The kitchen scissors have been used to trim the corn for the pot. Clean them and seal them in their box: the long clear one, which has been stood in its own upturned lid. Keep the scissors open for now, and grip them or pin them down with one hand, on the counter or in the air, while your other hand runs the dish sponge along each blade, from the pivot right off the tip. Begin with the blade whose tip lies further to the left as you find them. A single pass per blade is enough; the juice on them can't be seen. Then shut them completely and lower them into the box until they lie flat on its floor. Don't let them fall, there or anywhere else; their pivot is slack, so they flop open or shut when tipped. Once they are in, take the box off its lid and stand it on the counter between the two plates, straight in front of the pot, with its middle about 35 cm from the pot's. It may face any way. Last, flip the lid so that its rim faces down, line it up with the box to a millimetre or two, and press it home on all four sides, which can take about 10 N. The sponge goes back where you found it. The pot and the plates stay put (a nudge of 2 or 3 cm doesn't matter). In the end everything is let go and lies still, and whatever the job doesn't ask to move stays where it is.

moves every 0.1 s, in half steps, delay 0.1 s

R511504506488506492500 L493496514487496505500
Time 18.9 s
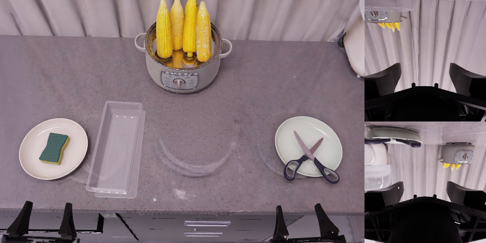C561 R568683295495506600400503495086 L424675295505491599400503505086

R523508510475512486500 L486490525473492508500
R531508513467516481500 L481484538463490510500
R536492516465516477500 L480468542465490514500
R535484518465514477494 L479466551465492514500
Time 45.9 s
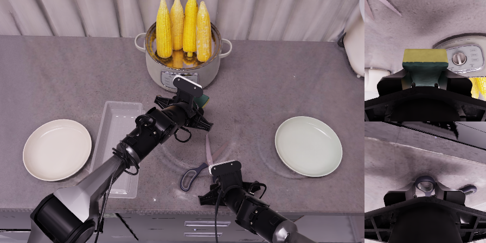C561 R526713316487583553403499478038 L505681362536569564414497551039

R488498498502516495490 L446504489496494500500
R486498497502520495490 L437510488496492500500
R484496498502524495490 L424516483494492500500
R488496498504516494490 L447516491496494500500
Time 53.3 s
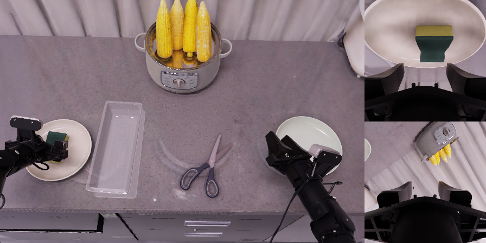C561 R556667332473520594418443488052 L409698344514576564402502519075

L578460484488516492500
L578462475487514494500
L575464472485512495500
L576468474486512497500
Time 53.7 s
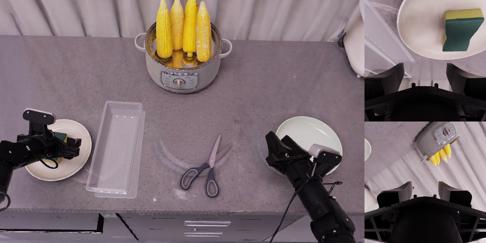C561 R556667332473520594418443488052 L423690341523579557404507529075

L578474475484510498500
L577478478485510500500
L580488484486510501500
L582494491486510501500
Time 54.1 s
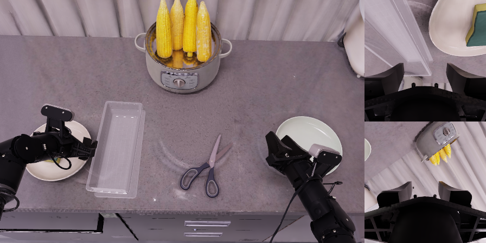C561 R556667332473520594418443488052 L435685338526582551406509534075

L582500495486508501500
L582512500486508503505
L582520500485506506505
L580522501487506505500
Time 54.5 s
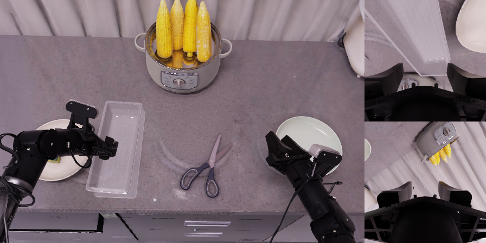C561 R556667332473520594418443488052 L451684337528586543409511539080

L580522496490506506500
L581520494492506507500
L579518492492506507500
L577518489495504509500
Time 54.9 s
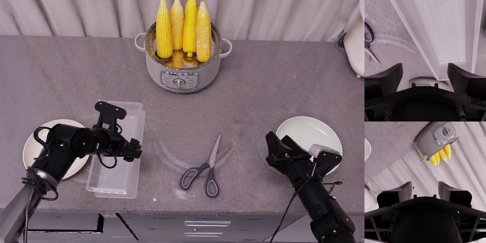C561 R556667332473520594418443488052 L464685336528588538410511542080

L577520487495504509500
L576520485497504510500
L575522488499504509500
L575526489501502508500
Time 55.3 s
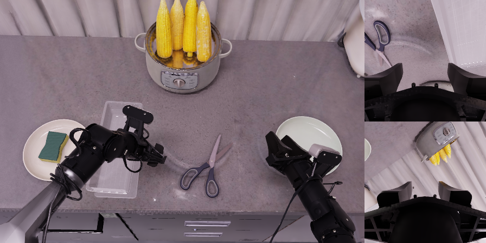C561 R556667332473520594418443488052 L480688332527590535411509545080

L572526493501502508500
L573530499504502509505
L573534505506502509505
L572536508506502509500
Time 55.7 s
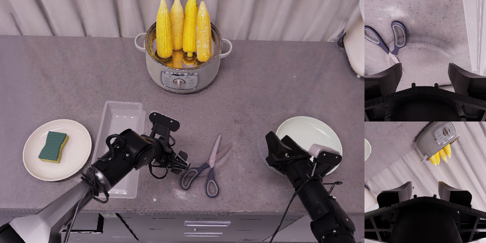C561 R556667332473520594418443488052 L494693330524591533411507546084

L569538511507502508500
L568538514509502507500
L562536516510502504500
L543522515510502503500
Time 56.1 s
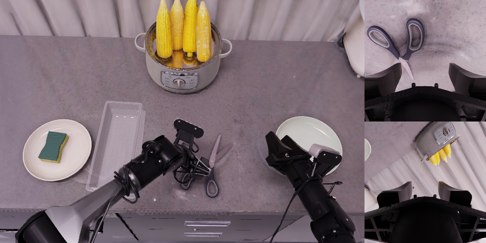C561 R556667332473520594418443488052 L505700329521592533412504547084

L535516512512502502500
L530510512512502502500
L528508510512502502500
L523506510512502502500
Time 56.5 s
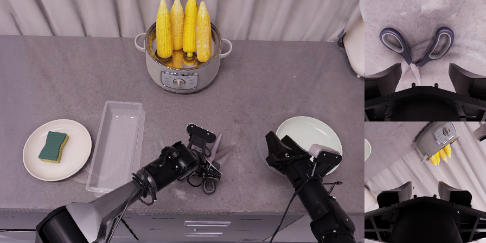C561 R556667332473520594418443488052 L512705329520592534412503547084

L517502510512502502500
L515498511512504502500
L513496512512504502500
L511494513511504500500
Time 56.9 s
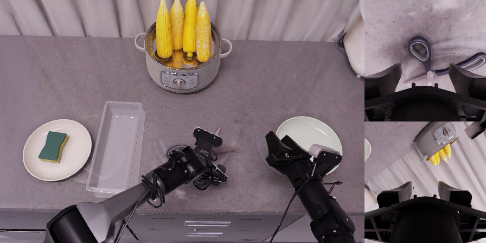C561 R556667332473520594418443488052 L516708328520592534412501547084

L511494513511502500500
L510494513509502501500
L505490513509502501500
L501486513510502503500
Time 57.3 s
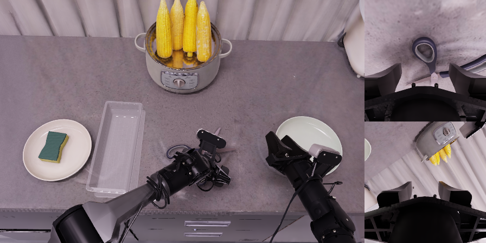C561 R556667332473520594418443488052 L518710328520592535412502547084

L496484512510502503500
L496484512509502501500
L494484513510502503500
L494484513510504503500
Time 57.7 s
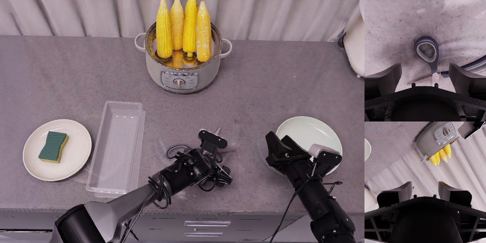C561 R556667332473520594418443488052 L518710329520591535412501547084

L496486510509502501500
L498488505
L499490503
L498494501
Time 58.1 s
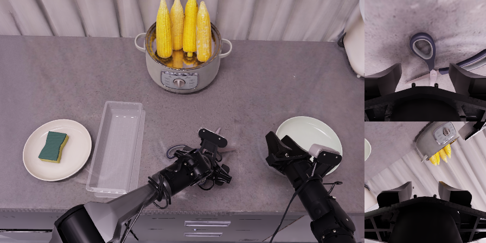C561 R556667332473520594418443488052 L518709330520590538412499548084

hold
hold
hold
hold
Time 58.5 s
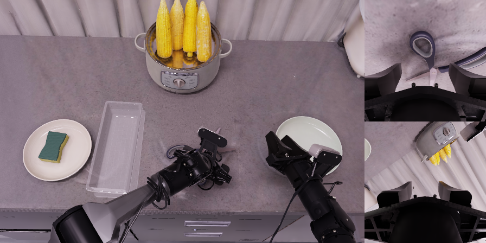C561 R556667332473520594418443488052 L517709330520590539412499548084

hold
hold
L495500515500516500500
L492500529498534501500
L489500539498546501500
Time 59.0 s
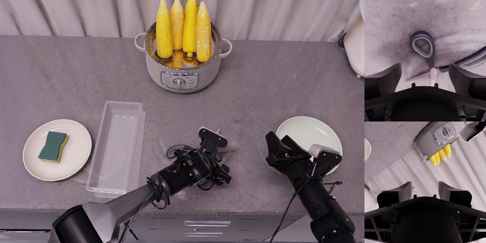C561 R556667332473520594418443488052 L517709331522590537417498555084

L486498546499548498500
L493498548499550496500
L497502546499550496500
L501504530497536497500
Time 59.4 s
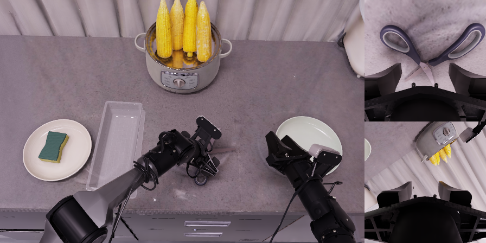C561 R556667332473520594418443488052 L514708339532590529435498576084

L504504509495518498500
L506524500495506498500
L509542496494502496500
L509550496494500496500
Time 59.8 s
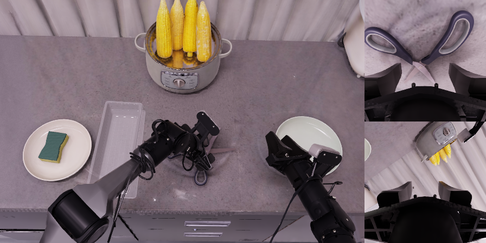C561 R556667332473520594418443488052 L513709341533590527441498581084

L509552496494500496500
L507542495494500496500
L502532495493500498500
L500528494493500498460
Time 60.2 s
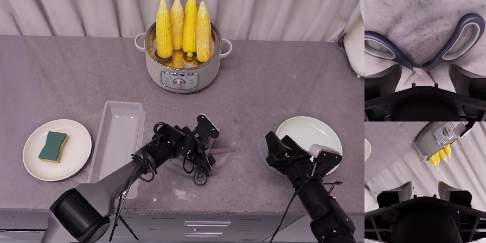C561 R556667332473520594418443488052 L514713341535589528441498581084

L500526494491500499460
L500526494492500501460
L497526493492500501460
L498524494492500501462
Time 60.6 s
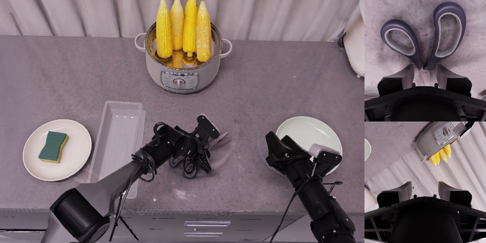C561 R556667332473520594418443488052 L515713341536589527441499581029

L496524495493500503472
L496522495494500502472
L498520494494498502472
L498520494494498502490
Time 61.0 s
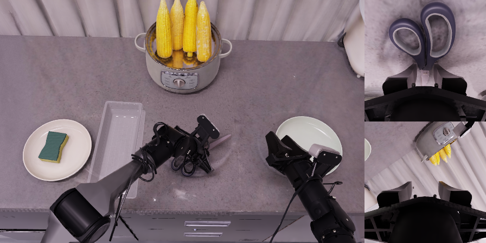C561 R556667332473520594418443488052 L515713341537589527441500581029

L498520494494498502490
L496520495
L496520495
L496520495
L496520495
L496520495
L496520495
L496520495
L496520495
L496498495
L496474495
L496456495
L496438495
L499442498
L504448505
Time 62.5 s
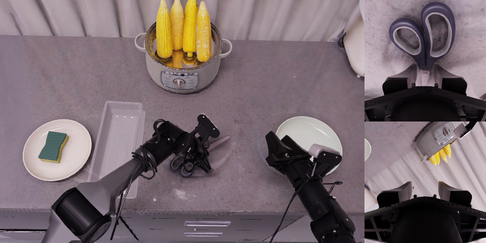C561 R556667332473520594418443488052 L514712340533592522442502581029

L506456509506498493490
L506458509506498493490
L507460508506498493490
L507460508506498493490
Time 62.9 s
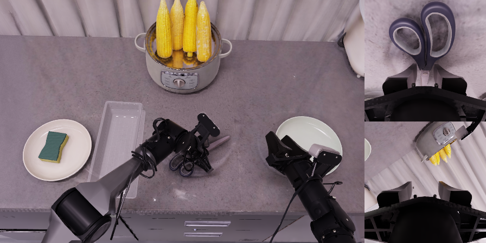C561 R556667332473520594418443488052 L514710340533592522442502581029

L505464507506498493490
L503472503505500496490
L503480501
L501488502
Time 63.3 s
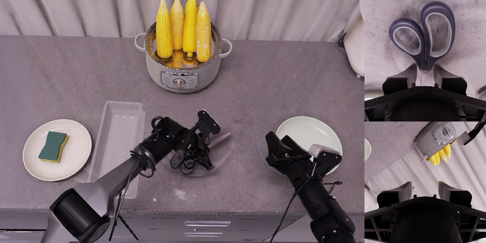C561 R556667332473520594418443488052 L514707341535591524441501581029

L500496500
hold
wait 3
L474486500498490501490
L446472500498478501490
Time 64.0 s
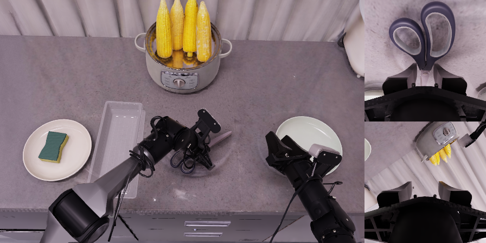C561 R556667332473520594418443488052 L514706341535590524441501581029

L426464499497470503490
L440476500497476503490
L436484495497476503490
L428486492495474504490
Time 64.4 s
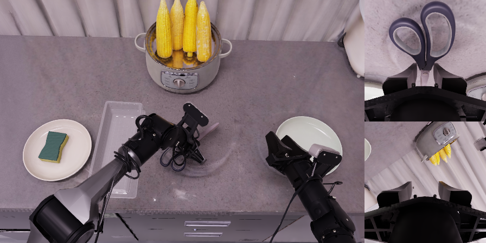C561 R556667332473520594418443488052 L504697341531590530430501571029

L420484489495470504490
L442490495497476503490
L438496496497476503490
L428502496498472505490
